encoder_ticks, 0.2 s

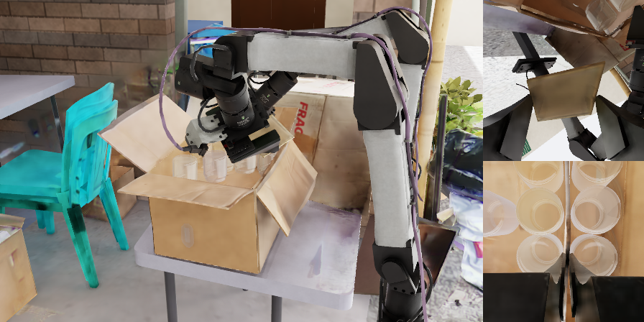R joints -3 88 64 -22 -2 -1, 401 -248 225, 69 -1 -73, -3 -100 -1, 4. L joints -12 101 100 -80 38 -52, 294 38 333, 0 -62 -78, 60 -63 50, 76. Camera 72 996 693, 25 -89 -39, -96 -27 -1
2009,3054,2771,1799,2026,2040,4,1911,3200,3190,1140,2478,1459,76

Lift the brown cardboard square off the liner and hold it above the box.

2013,3061,2754,1813,2032,2026,0,1911,3200,3190,1140,2478,1459,70
